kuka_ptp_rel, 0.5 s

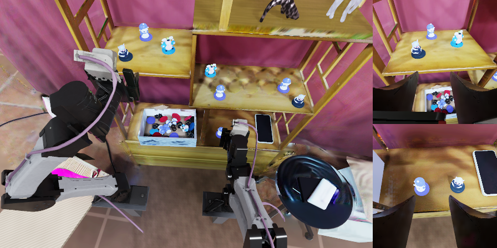R joints 7 36 9 9 9 2, 273 -223 109, 95 -5 -30, -5 -100 1, 59. L joints -60 49 87 -30 -55 7, 209 147 505, 99 -8 8, -8 -100 -1, 58. Camera -196 -47 900, 54 3 -84, 8 -100 1

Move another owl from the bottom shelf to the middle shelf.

R: PTP_REL {A1 0.98, A2 12.99, A3 2.62, A4 6.97, A5 -1.84, A6 -0.32}
R: GRIP(60.2)
L: GRIP(58.4)
